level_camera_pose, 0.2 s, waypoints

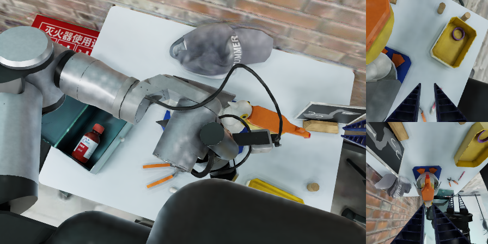R 350 636 146, -61 76 20, -32 0 -95, 16. L 112 717 88, 41 91 -9, 11 -14 -98, 26. Camera 872, 0 97 26, 100 0 0
R587659286439576520468500405016 L528679272541591491511486402026

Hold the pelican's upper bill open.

R587659286439576521468500405016 L537672277549586489500488401027
